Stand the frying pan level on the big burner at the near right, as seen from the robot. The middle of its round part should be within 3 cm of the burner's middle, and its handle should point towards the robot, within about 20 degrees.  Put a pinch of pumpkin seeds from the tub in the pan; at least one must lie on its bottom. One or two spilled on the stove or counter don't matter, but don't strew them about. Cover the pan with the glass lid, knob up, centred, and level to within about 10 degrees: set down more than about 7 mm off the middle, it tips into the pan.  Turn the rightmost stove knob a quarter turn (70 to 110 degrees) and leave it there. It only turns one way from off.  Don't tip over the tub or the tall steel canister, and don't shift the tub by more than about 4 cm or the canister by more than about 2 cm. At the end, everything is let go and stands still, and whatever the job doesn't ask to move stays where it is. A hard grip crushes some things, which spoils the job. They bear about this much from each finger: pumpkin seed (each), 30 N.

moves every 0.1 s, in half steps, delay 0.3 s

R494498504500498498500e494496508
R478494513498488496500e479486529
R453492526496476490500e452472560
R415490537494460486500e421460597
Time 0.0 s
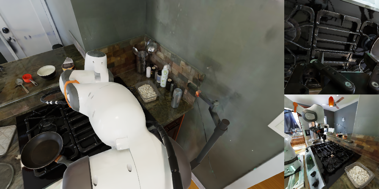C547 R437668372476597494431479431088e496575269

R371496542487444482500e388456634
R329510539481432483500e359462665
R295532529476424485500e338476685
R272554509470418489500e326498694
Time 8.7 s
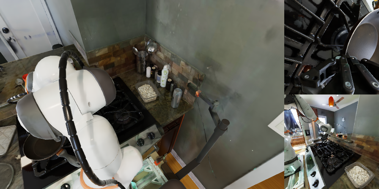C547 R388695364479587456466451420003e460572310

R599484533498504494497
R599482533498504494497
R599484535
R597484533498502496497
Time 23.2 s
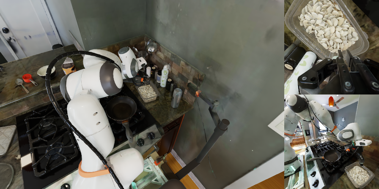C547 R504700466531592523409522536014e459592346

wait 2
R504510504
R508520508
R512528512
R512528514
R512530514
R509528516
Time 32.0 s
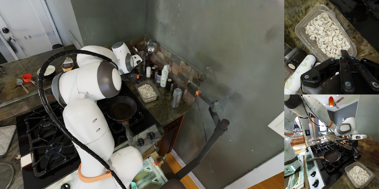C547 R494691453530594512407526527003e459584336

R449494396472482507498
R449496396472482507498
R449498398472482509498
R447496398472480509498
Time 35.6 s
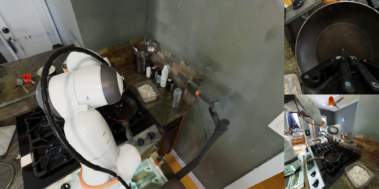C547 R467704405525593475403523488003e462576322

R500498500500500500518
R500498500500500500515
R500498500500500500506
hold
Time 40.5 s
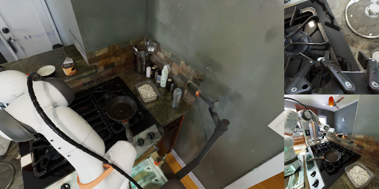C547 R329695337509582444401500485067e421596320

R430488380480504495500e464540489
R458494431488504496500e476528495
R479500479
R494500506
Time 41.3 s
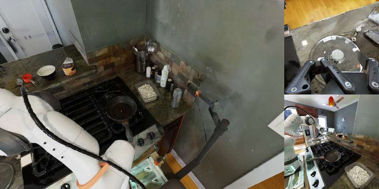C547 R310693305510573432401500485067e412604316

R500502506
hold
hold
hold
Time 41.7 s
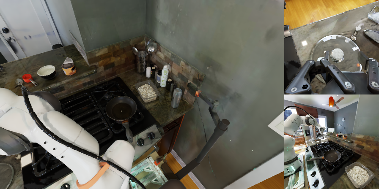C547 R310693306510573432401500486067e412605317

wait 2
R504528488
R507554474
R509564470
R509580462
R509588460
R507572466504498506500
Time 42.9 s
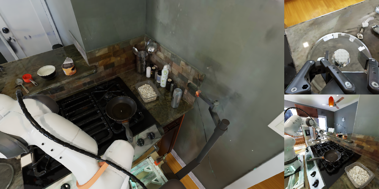C547 R312708299512572431401503486067e409608316

R502512494502498508500
R500508494502498508500
R500506494502498508460
R502506494502498506460
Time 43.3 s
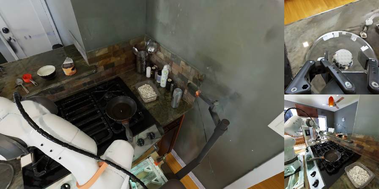C547 R312712298512572431401503486067e408609315

R504504494502500506460
R506500496502500504460
R506496498502500502460
R506494500502500500460
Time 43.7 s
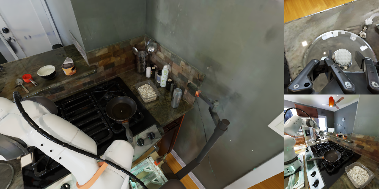C547 R312713298510572432401501486046e408609315

R504494500500500500460
R502494500500500500460
R500494500
R498494500
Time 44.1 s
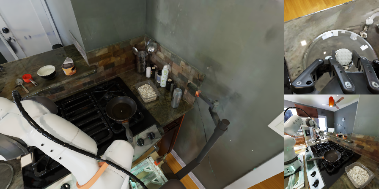C547 R313713297510573432401500486041e409608315

R498494500
R498494500
R500470504
R500446508
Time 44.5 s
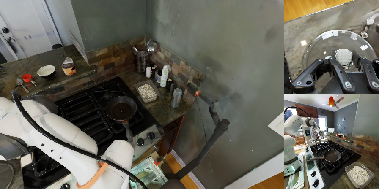C547 R313713297510573432401500486041e409607315

R507420522
R515402534
R528384557
R539374579500500494490
R543370591500500492490
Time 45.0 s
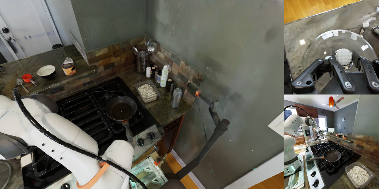C547 R312705299508574433401497486041e411604315

R543370597502500492490
R530410569502500492490
R519452541502500492490
R509488516502500492490
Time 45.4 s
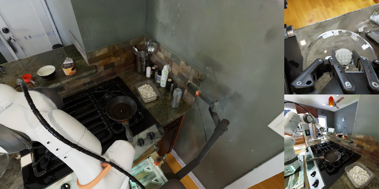C547 R317686310507573432401497486041e417598316

R504506506502498490490
R504510504502498490490
R504508504502498490490
R498506506502500492490
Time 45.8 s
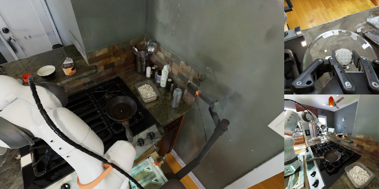C547 R318679314506573432401496486041e420595317

R494504506
R492500506
R494500504
R498498502
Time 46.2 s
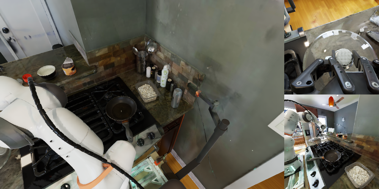C547 R320680314509573432401500486041e419596318

hold
hold
hold
hold
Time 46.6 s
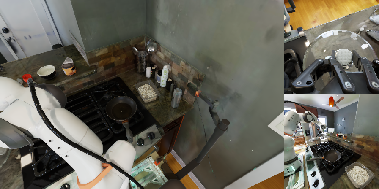C547 R319680315510573432401501486041e418597318

R508502512e504496502
R526510549502498502490e508496510
R555520602506498504490e517492519
R593528661510494504490e527490531
R637532710510494504490e539484543
R686532742508494504490e554480552
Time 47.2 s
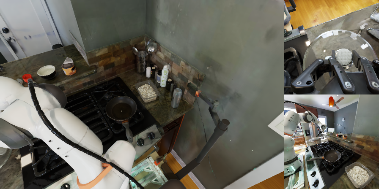C547 R321681320510575434401502486041e419597320

R648520671504494504490e545480539
R680514672502494504490e555474536
R720506673502492502490e563468532
R676500620502492502490e553468518
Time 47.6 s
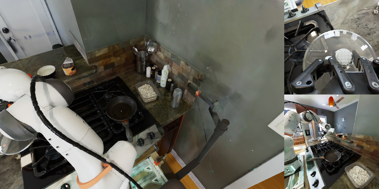C547 R342687356512579440401504485041e423597326

R722492631498494504490e565464522
R764482630496494504490e575460522
R711484587496494504490e560466512
R745476580492496504490e570464514
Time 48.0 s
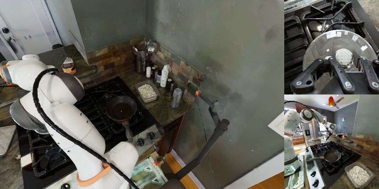C547 R371689382514580442401506484041e430596332

R768470561490498506490e574462512
R705476533490496506490e558468504
R723470521488498508490e564468504
R728466503486500510490e566468500
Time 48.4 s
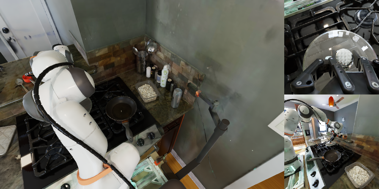C547 R409686400516579441402508483041e438593336

R740462490486500510490e566468498
R723462477486502512490e566468496
R679468466488500512490e558470492
R613478464490498512490e542474489
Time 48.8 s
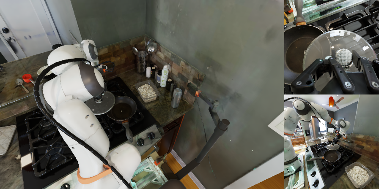C547 R445680406515576437401507485041e446591339

R551490470494496510490e526480485
R513498476496494508490
R497504482498492506490
R497504482498492506490
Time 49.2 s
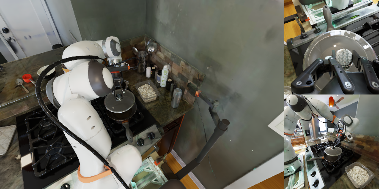C547 R469676404509573433401503489041e452589340

R499504484498492506490
R503504484498492506490
R504502486500494506490
R502502492
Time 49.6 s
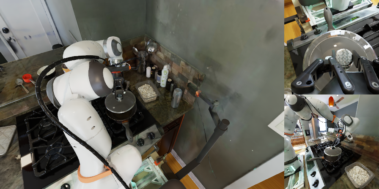C547 R468676404510573432401502488041e452588339

R500500498
hold
R500504506
R502504506
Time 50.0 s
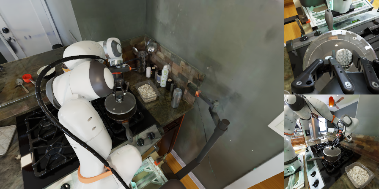C547 R469675401510572432401500485041e453587338

R502506504
R502504504
R502502502
hold
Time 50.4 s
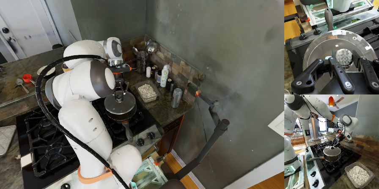C547 R468676402510573433401499485041e454586337

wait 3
R496524502
R494542502
R494556500
R494554498
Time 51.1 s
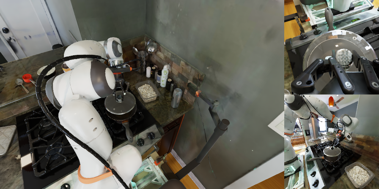C547 R469676402509574433401499485041e454586338

R494542498
R494530500
R494520502
R492518502
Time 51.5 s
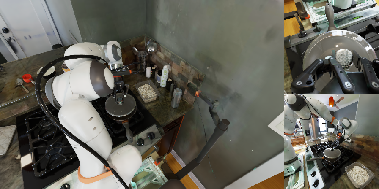C547 R469683401511573433401500484041e453587338

R492518502
R492518502
R490520502
R490522502
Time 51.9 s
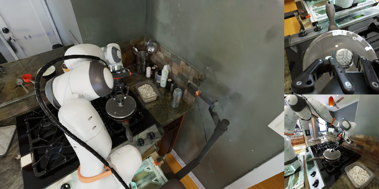C547 R469685401512573433401501483041e452588339

R490522502
R492522502
R492524502
R494526502
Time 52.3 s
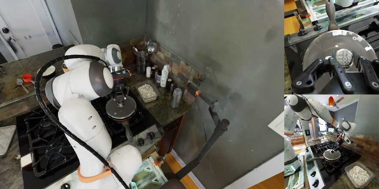C547 R469687401512573433401501483041e452589340

R494524502
R494518502
R492514502
R492510502
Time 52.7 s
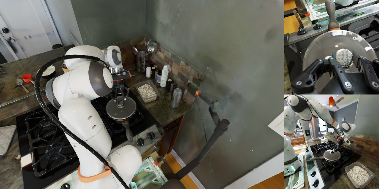C547 R469689401512573433401501484041e451589340

R492508502
R494506502
R496504500
R498504500
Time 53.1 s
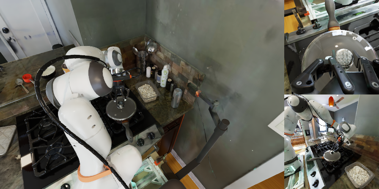C547 R469690401511573433401501485041e451590341

hold
hold
hold
R500502502500500500519
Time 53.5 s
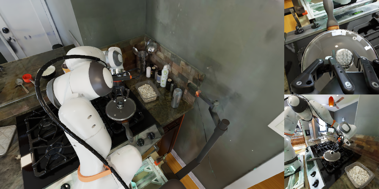C547 R468690401510573433401500486041e451590341

R500502500500500500519
R500502500500500498519
R502500500498500498512
hold
hold
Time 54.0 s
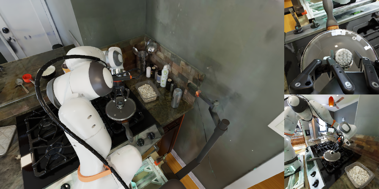C547 R468691401509573433401499486056e451590341

hold
hold
R500496502
hold
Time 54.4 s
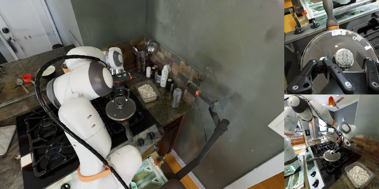C547 R468691401509573432401499486059e451590341

hold
hold
R502470498
R502444498502500500500
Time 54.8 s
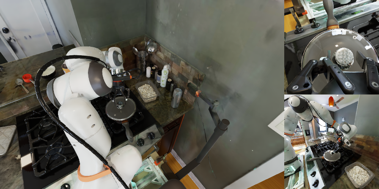C547 R468691402510573432401500486059e451590341

R524440485516496505500
R545444471528490511500
R566464450540486515500
R572486434547486521500
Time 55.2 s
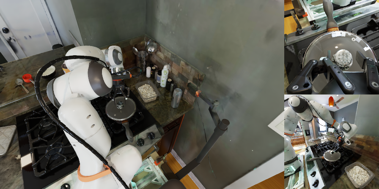C547 R469687402510573433401500486059e452588339

R570504422551484524500
R561516416551484528500
R551524416553482530500
R543526419555482530500
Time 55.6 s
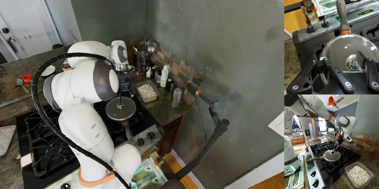C547 R482681400511584447402500480059e463578325

R538532425557482530500
R534534431559482530500
R530538435559482528490
R526540439559482528490
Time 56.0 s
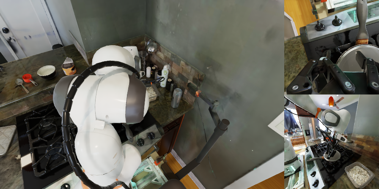C547 R496685390506594467404496472059e483571304

R522546445557482526492
R518548451555482524500
R517550455555482522500
R515552460555482520500
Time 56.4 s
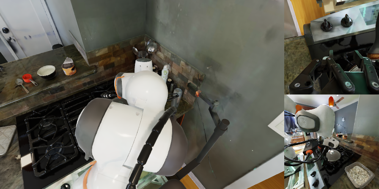C547 R506692381497599488407493465049e499574281

R515550462553484518500
R515548466553484518500
R515544470553484516500
R513536478548486514500
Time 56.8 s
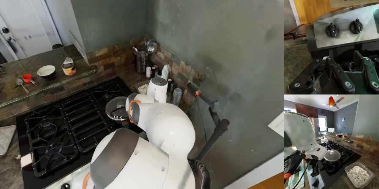C547 R514702373488599508410492457049e506580265

R506524488542488511500
R500514496538490509500e522562423
R498508502534490507500e520562429
R496504506532492505500
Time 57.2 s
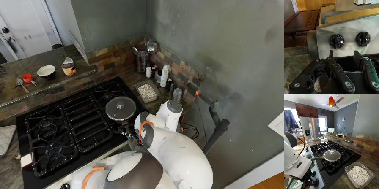C547 R520711365479595524413493451049e509586254

R492498512530492505500
R491494516526494503500
R491492518524494501500
R493490518524496501500e508548452
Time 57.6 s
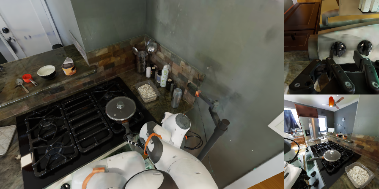C547 R522715362475591532415494448049e511592248

R495492518524496501500e508552450
R495490518524496501500
R495484524522496499500
R495480526518498499500
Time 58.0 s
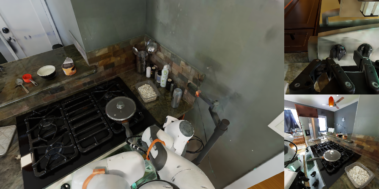C547 R523718360472589535416495447049e513595244

R495478528516498497500
R495478526514498498500
R495480524514498496500
R493480524514498496500
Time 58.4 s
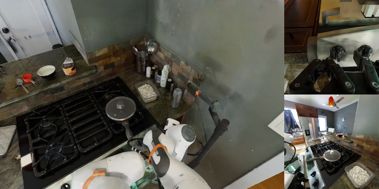C547 R523718360471588538416495446049e514599241

R493482520512498498500
R490486514510500500500
R490492506
R494496500
